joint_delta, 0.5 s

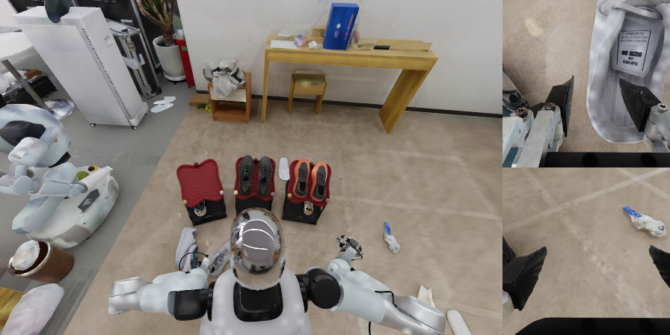R joints -119 23 37 114 77 29 53, 295 -596 329, 62 -63 -47, -71 -70 0, 93. L joints 44 -30 53 -99 -55 9 -32, 300 255 94, 51 -10 -85, -48 -86 -18, 44. Camera -128 24 1557, 64 -4 -77, -7 -100 0

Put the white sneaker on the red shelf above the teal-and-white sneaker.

R500500500500500500500501 L486442499588504493530499
